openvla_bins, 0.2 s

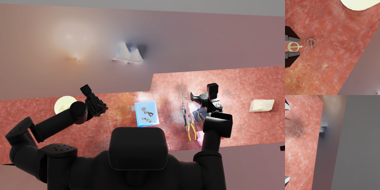R 324 -29 1213, -18 -55 81, 97 -22 7, 107. L -241 101 1240, -4 31 95, 81 -54 21, 20. Camera 1259, 1 -35 -94

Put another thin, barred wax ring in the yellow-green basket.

128 128 128 128 128 128 255 127 126 120 142 118 133 20
